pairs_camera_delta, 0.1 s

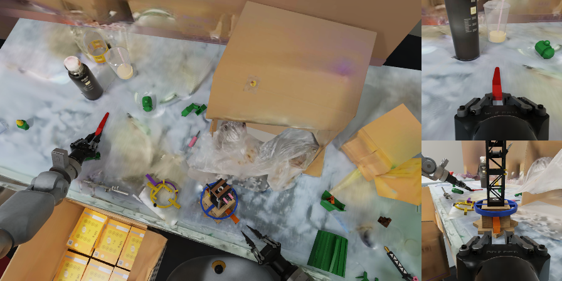R 114 290 1068, -65 -59 48, 74 -63 24, 23. L -420 -24 1229, 21 -57 79, 97 22 -10, 18. Camera 1158, 0 -34 -94

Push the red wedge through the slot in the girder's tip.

R: position x=+0 y=+0 z=+0 rotation rx=+0.0 ry=+0.0 rz=-0.1 grip=+1 | L: position x=+7 y=+2 z=-28 rotation rx=+0.1 ry=+0.2 rz=+0.8 grip=-18
